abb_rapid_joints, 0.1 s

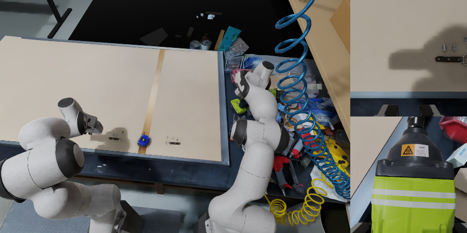R joints -10 49 -3 -68 11 122 -1, 770 -446 149, 14 10 -99, 49 -87 -2, 69. L joints 15 -10 12 -153 4 143 68, 371 483 153, 0 0 -100, -1 -100 0, 19. Camera -127 -40 1154, 55 3 -83, 9 -100 2
T_ROB_R: MoveAbsJ [-10.0,48.5,-2.7,-67.7,10.9,122.4,-1.0], vmax, fine, tool0;
T_ROB_R: g_MoveTo 68.8;
T_ROB_L: MoveAbsJ [14.5,-9.8,11.6,-152.9,3.5,143.1,68.3], vmax, fine, tool0;
T_ROB_L: g_MoveTo 18.8;

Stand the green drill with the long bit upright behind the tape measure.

T_ROB_R: MoveAbsJ [-9.2,48.0,-3.3,-68.6,10.4,123.6,0.5], vmax, fine, tool0;
T_ROB_R: g_MoveTo 76.3;
T_ROB_L: g_MoveTo 19.2;
